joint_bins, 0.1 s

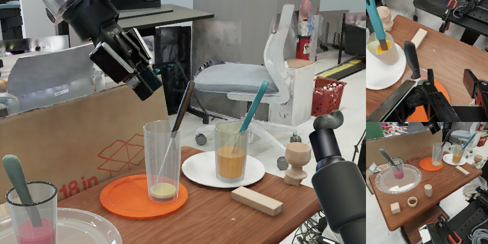R joints 6 56 1 -43 -18 64 -25, 622 -10 218, -55 -32 -77, -50 87 0, 45. Camera 72 489 434, 65 -68 -35, -72 -69 0

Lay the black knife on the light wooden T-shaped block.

128 124 128 120 122 135 120 129
